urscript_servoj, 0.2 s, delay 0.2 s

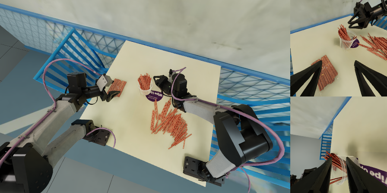R joints 38 115 59 31 -15 62, 394 48 117, 53 74 -42, 7 -53 -85, 32. L joints 15 54 21 -13 46 35, 260 256 146, 66 -57 -49, -65 -76 2, 74. Camera 40 12 699, 36 11 -93, 29 -96 0
servoj([0.6576, 2.0087, 1.0233, 0.5365, -0.2670, 1.0746]) # right
rq_move(163) # right
servoj([0.2677, 0.9430, 0.3678, -0.2197, 0.8039, 0.6165]) # left
rq_move(45) # left

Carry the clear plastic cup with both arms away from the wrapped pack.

servoj([0.6047, 2.0562, 1.0606, 0.5391, -0.3859, 1.2914]) # right
rq_move(165) # right
servoj([0.0709, 1.2818, 0.2742, 0.3721, 0.7922, 0.4586]) # left
rq_move(43) # left
